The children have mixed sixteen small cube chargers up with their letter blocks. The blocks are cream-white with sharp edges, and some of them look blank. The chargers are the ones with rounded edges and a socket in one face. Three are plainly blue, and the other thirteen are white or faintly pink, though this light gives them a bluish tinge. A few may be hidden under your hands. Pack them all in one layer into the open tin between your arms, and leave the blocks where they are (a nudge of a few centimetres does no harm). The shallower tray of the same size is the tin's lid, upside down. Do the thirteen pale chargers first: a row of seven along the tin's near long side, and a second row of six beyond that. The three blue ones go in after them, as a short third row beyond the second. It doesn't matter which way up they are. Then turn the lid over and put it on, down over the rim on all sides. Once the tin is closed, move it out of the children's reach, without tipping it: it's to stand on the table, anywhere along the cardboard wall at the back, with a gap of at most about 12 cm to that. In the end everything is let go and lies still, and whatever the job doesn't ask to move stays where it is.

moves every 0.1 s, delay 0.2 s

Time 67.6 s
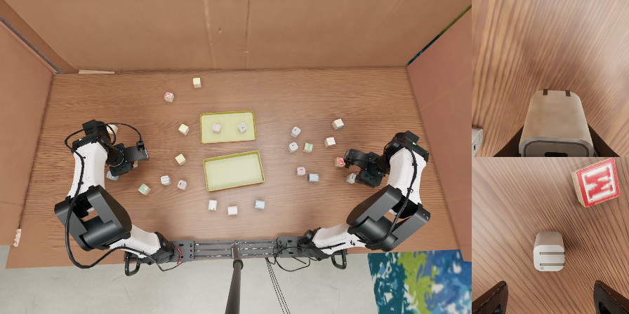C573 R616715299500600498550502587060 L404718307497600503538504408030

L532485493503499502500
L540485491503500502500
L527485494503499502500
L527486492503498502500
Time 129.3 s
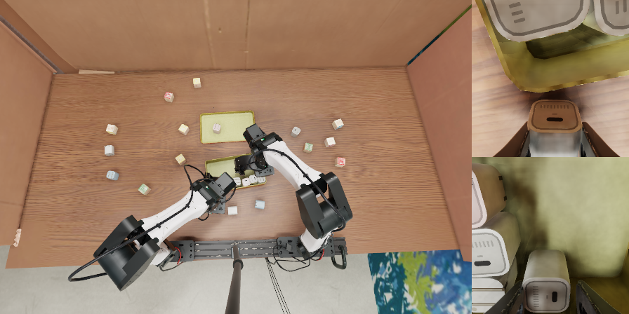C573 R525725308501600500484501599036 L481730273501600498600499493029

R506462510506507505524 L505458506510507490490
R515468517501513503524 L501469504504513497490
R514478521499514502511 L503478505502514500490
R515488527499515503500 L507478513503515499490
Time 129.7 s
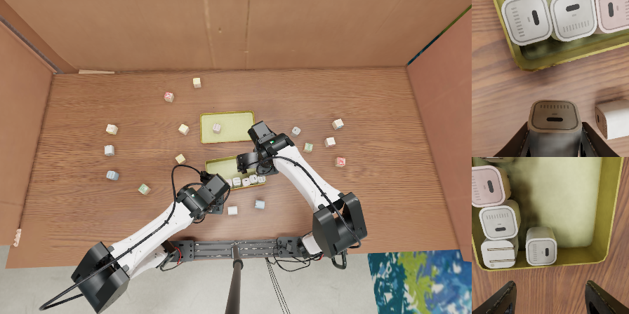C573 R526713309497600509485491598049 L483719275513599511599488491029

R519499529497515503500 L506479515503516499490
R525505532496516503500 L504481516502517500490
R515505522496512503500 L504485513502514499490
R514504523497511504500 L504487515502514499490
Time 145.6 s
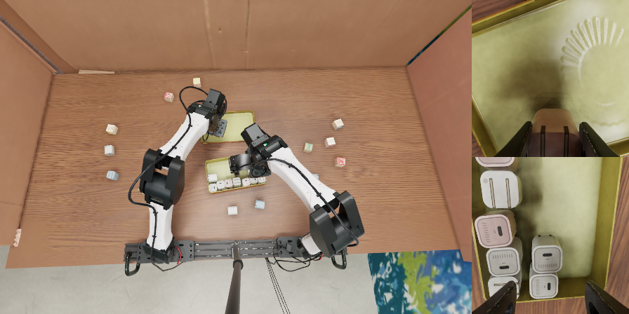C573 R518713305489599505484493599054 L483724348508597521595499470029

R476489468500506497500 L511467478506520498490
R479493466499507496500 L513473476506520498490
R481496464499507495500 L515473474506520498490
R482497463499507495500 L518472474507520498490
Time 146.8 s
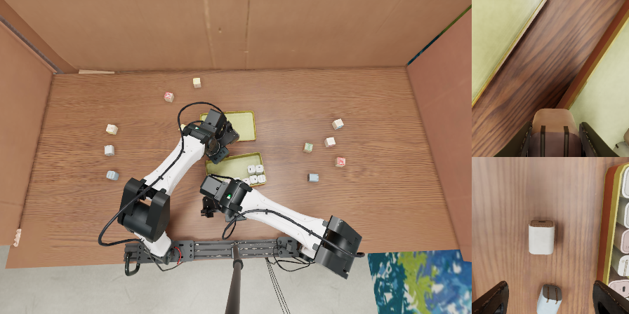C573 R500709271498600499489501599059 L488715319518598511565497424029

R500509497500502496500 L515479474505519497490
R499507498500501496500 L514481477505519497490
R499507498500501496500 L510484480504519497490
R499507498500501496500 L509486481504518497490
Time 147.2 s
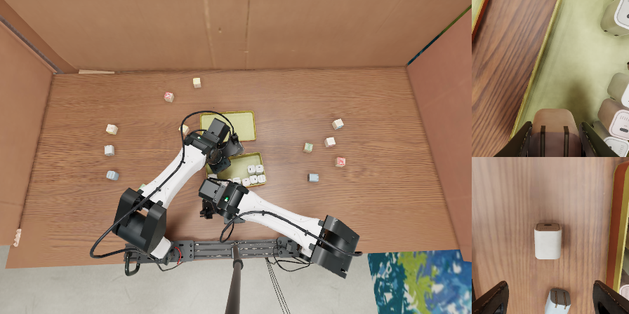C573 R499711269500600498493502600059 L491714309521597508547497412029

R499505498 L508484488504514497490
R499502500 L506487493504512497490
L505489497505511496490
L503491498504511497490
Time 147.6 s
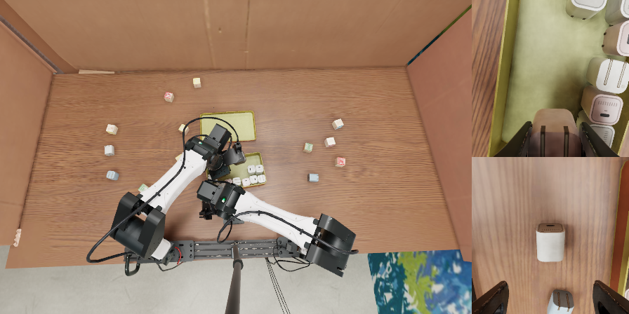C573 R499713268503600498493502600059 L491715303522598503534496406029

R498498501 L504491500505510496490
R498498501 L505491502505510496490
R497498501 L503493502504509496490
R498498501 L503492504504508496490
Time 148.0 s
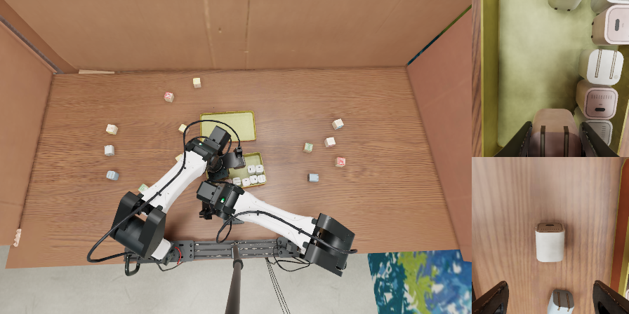C573 R500713268503600498494502600059 L491717301522598500524495403029

R498498500 L503491505504505496490
L504491505504503497490
L505490505504502497490
L505490505504501497490
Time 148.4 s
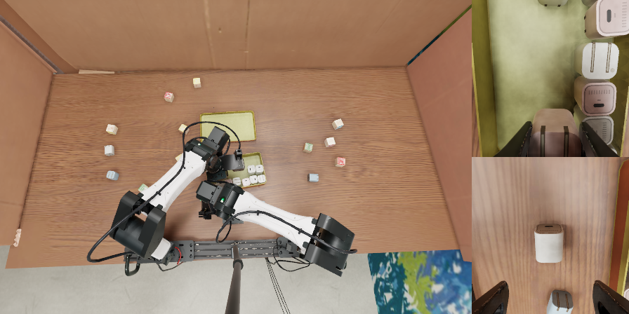C573 R499713268503600499494501600059 L490717300522597499517495402029

L505490505504500497490
L505490505503500497490
L504490504503500497490
L504490503503500498490
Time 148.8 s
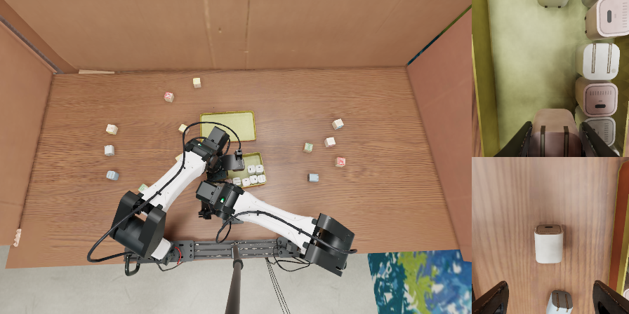C573 R499713268503600499494501600059 L490717301523597500516496401029

L503491503503500498490
L503492503
L502495503
L502497502
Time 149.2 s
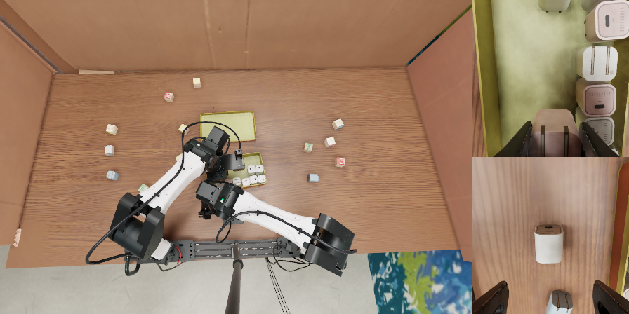C573 R499713268503600499494501600059 L491716301524597501516497401029

L502498502
L502498502
L502498502
L501498502
L501498502
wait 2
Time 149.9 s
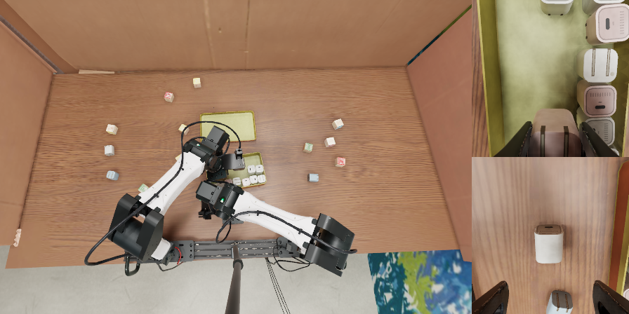C573 R499713268503600499494501600059 L491715301525597502516498401029

hold
hold
L500512501
L500512501
L498512497
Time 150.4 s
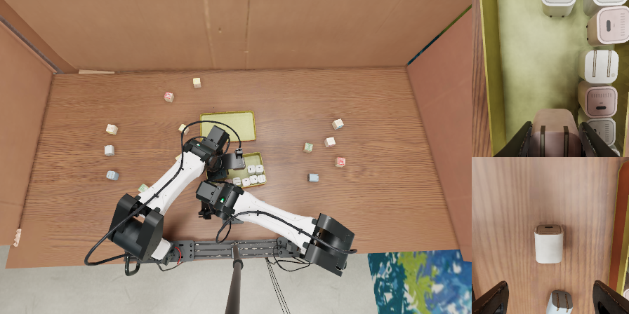C573 R499713268503600499494501600059 L492715302525597503516499401029

L495513492495500502490
L495513492495500502490
L495513492496500503490
L495513492496500503490
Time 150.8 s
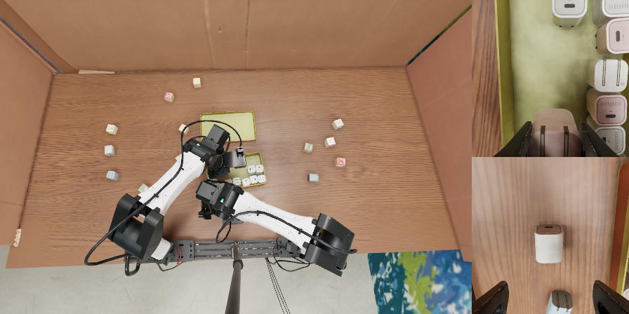C573 R499713268503600499494501600059 L493715304527596506516501401029

L494513493496499503490
L495511494496499502490
L497509496497500502490
L498506498
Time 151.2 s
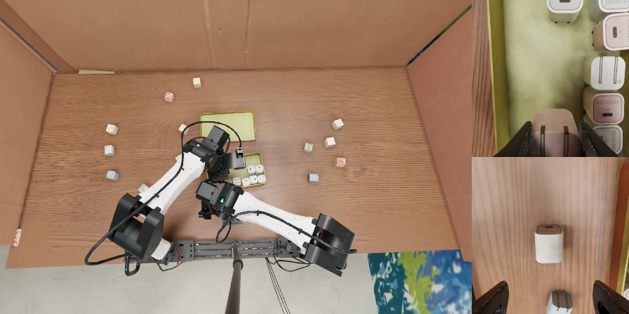C573 R499713268503600499494501600059 L492716303526596504516500401029

L498503499
L499501499
hold
hold
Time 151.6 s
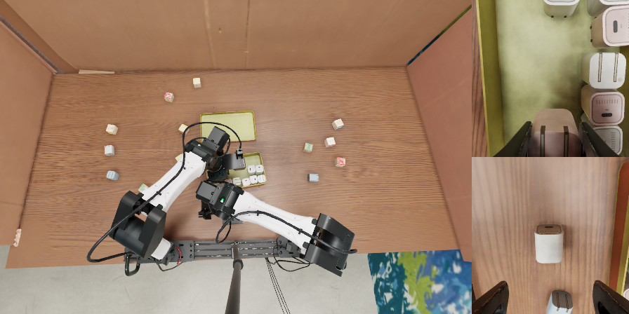C573 R499713268503600499494501600059 L492718302525597502516498401030

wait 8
R500502500500500506500
R500504500499500511500
R503507499499500513500
R507509496496500513500
R508524496496500508500 L499506501
R508538495495500504500 L499512501501499500490
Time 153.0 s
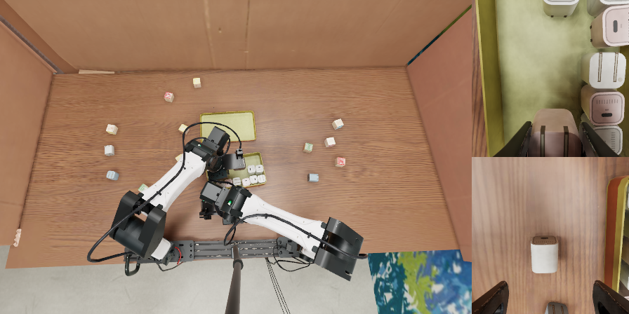C573 R497713269491600501493498600059 L492718302525597502516498401030

R509536494495500500500 L498512500
R511538494495500498500 L499515502
R509541496496501498500 L500518503
R509537496495501496500 L500519503
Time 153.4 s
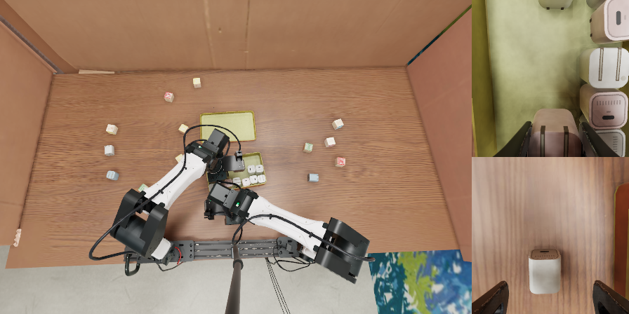C573 R497720269483599501493498600059 L491721301525597502516497401029

R511530495495501495500 L499516501
R508519496496501497500 L492509498
R509514496497501498500 L484506494
R509513496496501498500 L486501496
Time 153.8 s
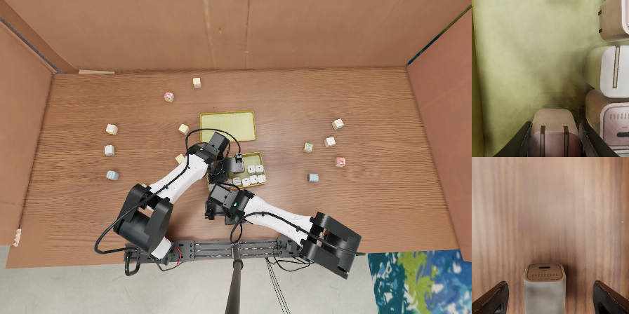C573 R497727269484599500493498600059 L491727301525597501516497401030

R509513496496501498500 L491497499
R509512496497501498500 L496497501
R509512496497501498500 L497497501
R508510497497501498500 L497497501
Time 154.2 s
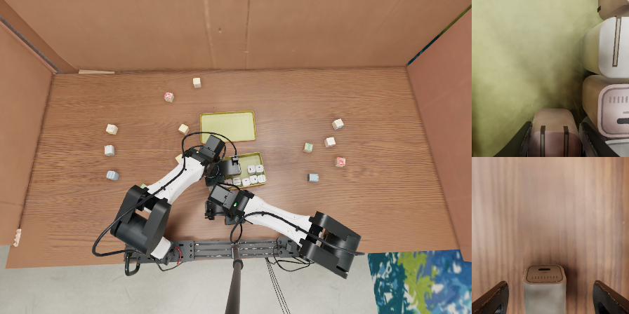C573 R497728269484599500493498600059 L488729299525597501517497402030

R504506499 L497497501
R501502499499500500463 L498497502501499500514
R500501499499500500463 L498497502501499500507
R500500500500500500482 L499497503
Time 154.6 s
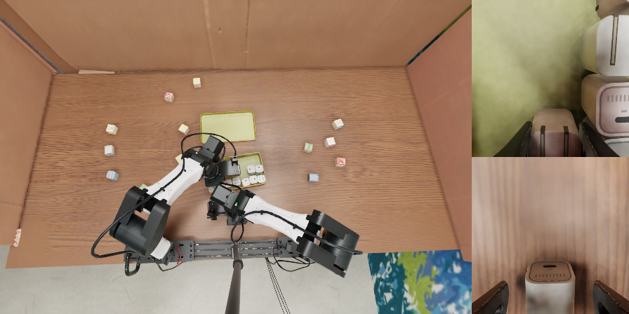C573 R499731268485599498494501600049 L488729299525597502517497401031

R501500500500500500493 L502497501
R500500500500500500493 L503497501
R501500500500500500493 L503498501
L503498501
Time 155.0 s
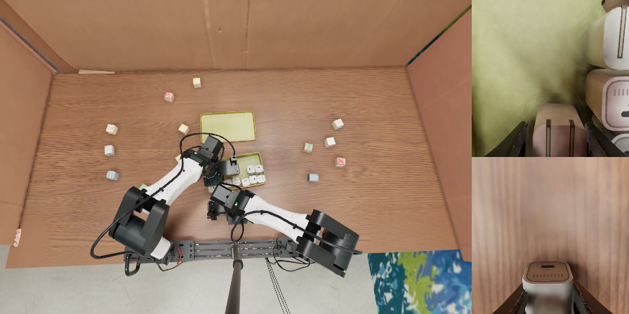C573 R499731268485599498494502600030 L487729299525597502518498402036

L503498501
L503498500
R498489501502500503490 L503487502503501498500
R497478503504500506490 L504476503506501496500
R495464503506500511490 L504464503509501495500
R494453504508500514490 L503459502510501494500
R497465502506499510490 L492462503505493496523
R499481500503499505490 L482467505501485498523
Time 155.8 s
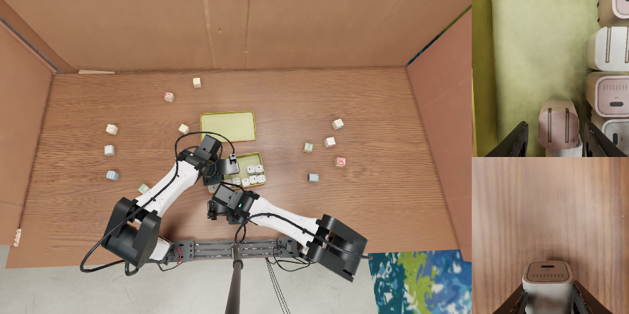C573 R498725269478598501494497600029 L487720300528595510518505402036

R501494499 L485478508499486499511
R502489502500499499490 L479486514500485499500
R502482505 L470492515499484500500
R497475509500499500490 L462495515499483500500
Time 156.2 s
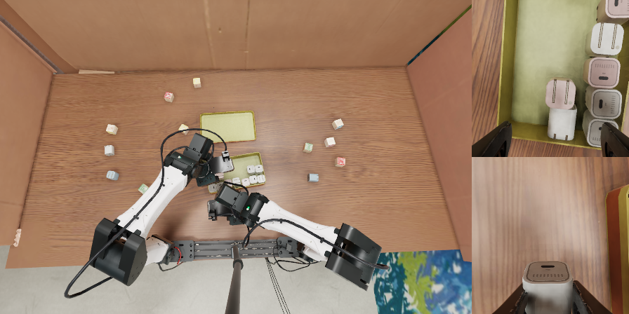C573 R498719269473596504494494600029 L482711300529595514528506404058

R490472518502498503490 L461495514499483500500
R490476523502497503490 L460497513498484500500
R493483523501497502490 L460499511497484501500
R495487523500496501490 L460499512498484500500
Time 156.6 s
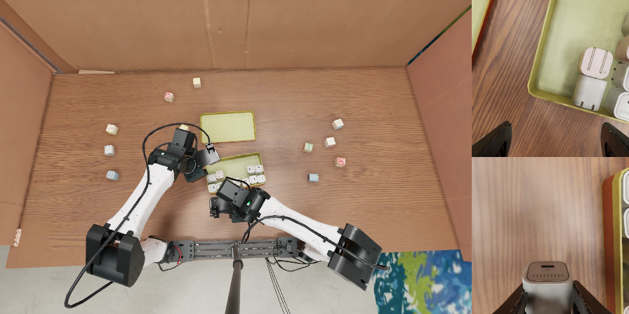C573 R500716271477597502494496600029 L470710304526595518545505411058

R494487523500496501490 L460497513498484500500
R494487524501496501490 L460497513498484500500
R494487524501496501490 L461496515499485500500
R495487525501496501490 L460498516498484500500
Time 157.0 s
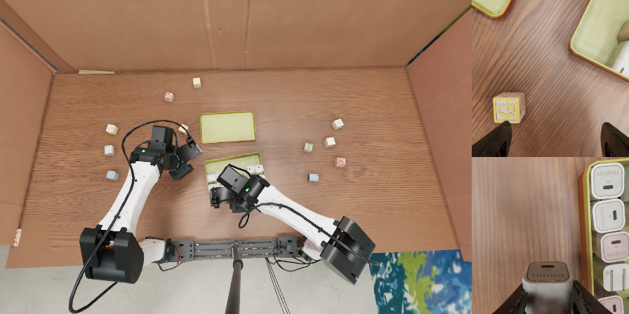C573 R500714278479598501492498600029 L456710307522596519560502420058

R495488524501496501490 L461500515497485500500
R495488524501496501490 L460502514496484500500
R495488525501496501490 L459503514496484500500
R495488525501497501490 L459503514496484500500
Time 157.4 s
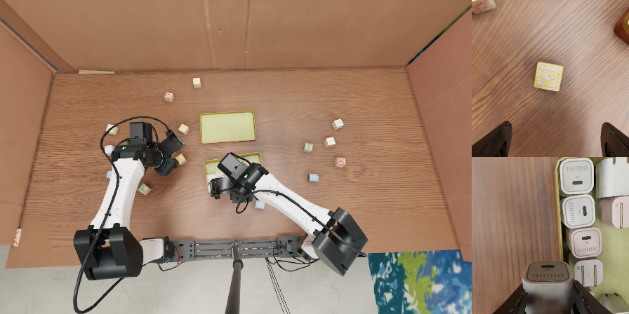C573 R501714285480598499491499600029 L443708311518596522573502432058

R495489525501497501490 L458503514496484500500
R496489525501496501490 L457503514496483500500
R496489525501496501490 L457503514496483500500
R497491525501496501490 L456504514496483501500
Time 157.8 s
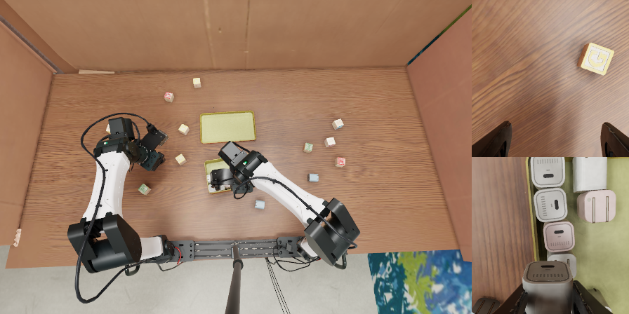C573 R502713292482598498489500599029 L430707315515596523584500445058

R497493525501496501490 L456504514496483501500
R498495524500497500490 L456505513495483500500
R498497521501497500490 L456505512495483500500
R498498518501497501490 L455506513496482500500
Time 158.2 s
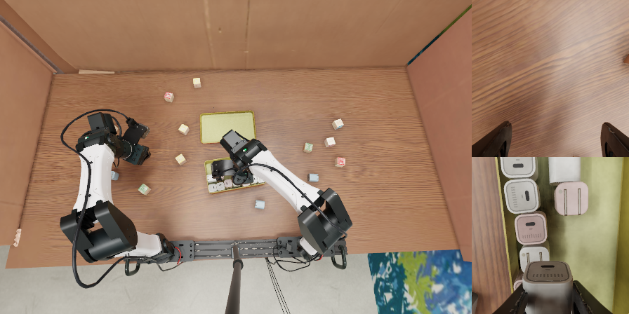C573 R502713299483599497487501599029 L417707318511597523591500459058

R498498515501497501490 L455506512496483501500
R498500514501497501490 L455506512495482500500
R498501513 L454507512495482500500
R499502512501498500490 L455507512496482500500
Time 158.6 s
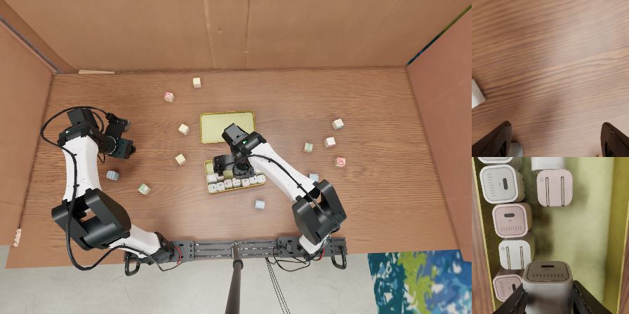C573 R504715304485599495485503599029 L402706322506597522597499477058

R497499510 L456510510496482500500
R495496509 L461512508495483500500
R494492508503499502490 L466513507495484500500
R494492508503499502490 L472513505496486500500
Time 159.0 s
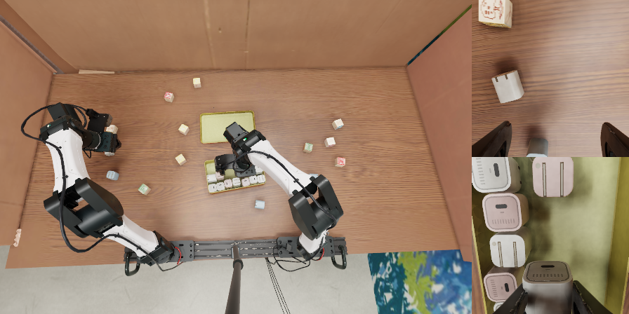C573 R505718305487599493484505599029 L390705326503598521600499492058

R494492508503500502490 L478516503496488500500
R495493507 L482518500496490500500
R497496504 L485520499496492500500
R499499502 L487519498496493499500
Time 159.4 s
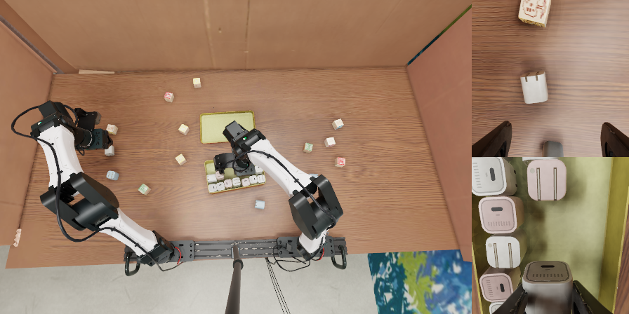C573 R504717306486599494483503599029 L381707327500598519600499507058

L487518499497493500500
L487518501497493500500
L487518501497493500500
L488519501497494500500
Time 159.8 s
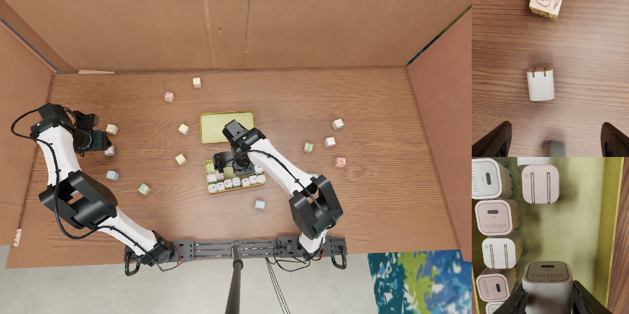C573 R504716307485599495483502599029 L379709326500599517599498512058

L489516502498495500500
L490512502499497501500
L492512502499497501500
L493512502
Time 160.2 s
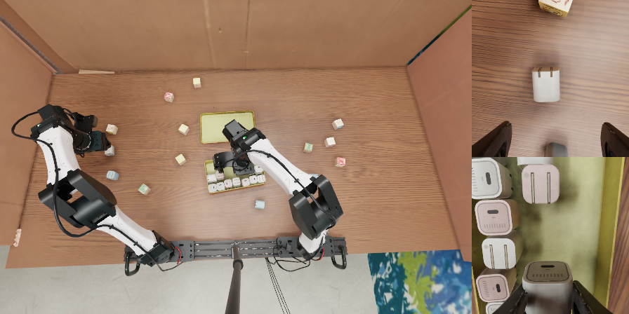C573 R504716307485599495483502599029 L377711326499599516599498516058

L494512500497498500500
L494512500497498500500
L494511501
L496505501
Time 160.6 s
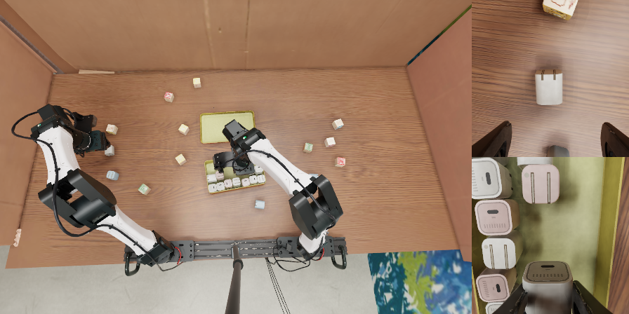C573 R504716307485599495483502599029 L376712326499599516599498517058

L497500502
L498498502
L499499502
hold
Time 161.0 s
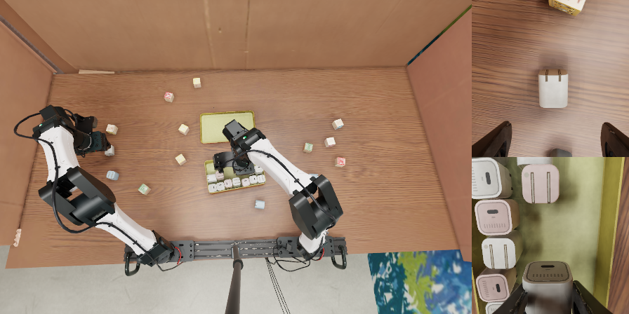C573 R504716307485599495483502599029 L375714326499599514598499518058

hold
hold
hold
hold
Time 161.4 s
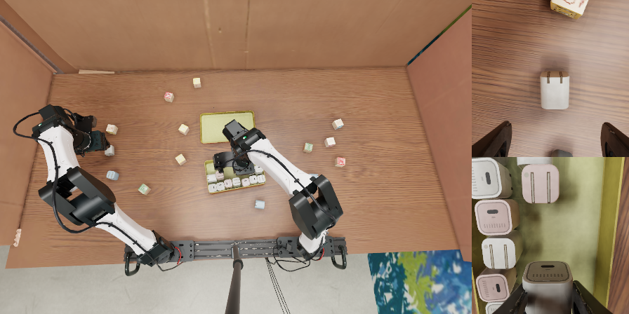C573 R504716307485599495483502599029 L375714327498599515598499518058

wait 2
R499511500 L506504507500499499500
R498521501 L511508514500498499500
R501529498 L510522513
R505533492497500497490 L509534509
R506527491497500497490 L510541501
R506521492497500497490 L512547492495500497500
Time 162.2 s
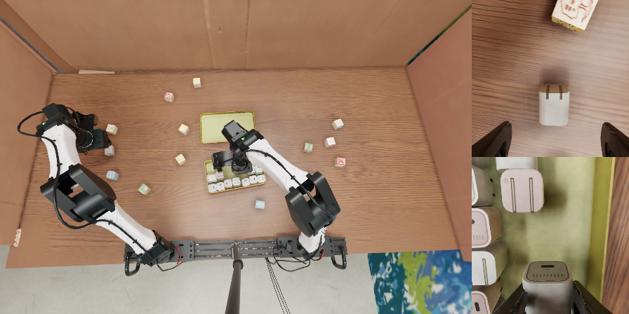C573 R502720309483599498483499599029 L375716330497599516598499521058

R515515489498500498490 L506537489495501497500
R525513487 L499526487496501498500
R523508487498500498490 L500514490497502499500
R512497493 L502510490498502499500
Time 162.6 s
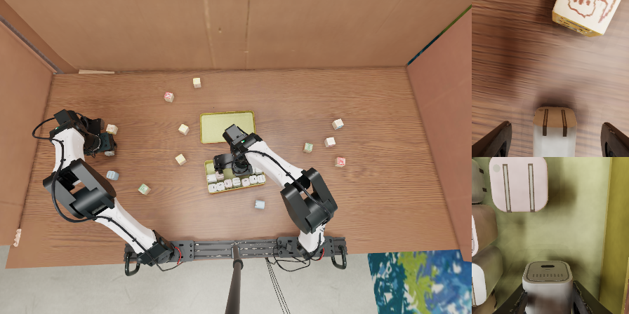C573 R504728308484599496484501599029 L374728331497599517598499522058

R505495495 L504509491497502498500
R503494495 L505508491497502498500
R504494495 L505507492497502498500
R504494496 L505507492497502498500
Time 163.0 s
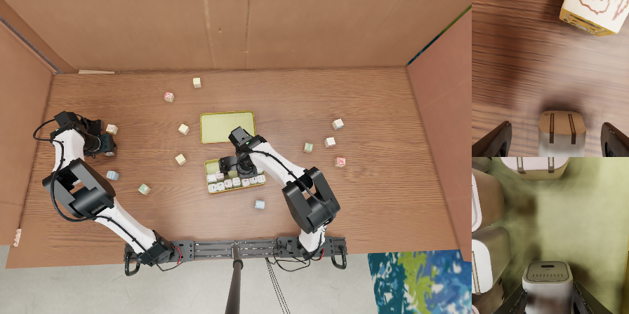C573 R508730307485599494485503599030 L373729331497599517598500522058

R502495497501499500514 L505507492497501498463
R501497498501499500507 L504505494498501498463
R502500498 L503503496499500499482
R501501499 L502502497499500499492
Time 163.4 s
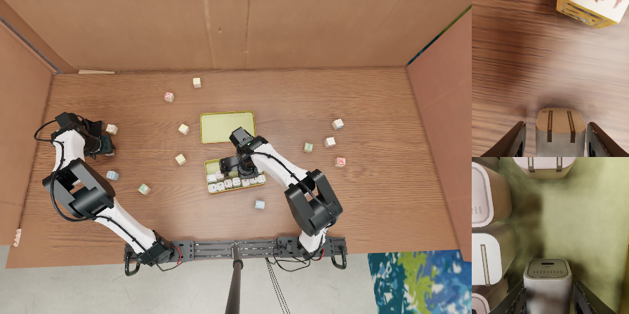C573 R508729306485599495484502599036 L374730330497599516598499520035

L503502497499500499492
L502502497499500499492
L502502498
L502502498
L502502498
R499489501502500501500 L501491499501500501490
R499478502504500503500 L501480499503500502490
R498464502508500505500 L501466499505500503490
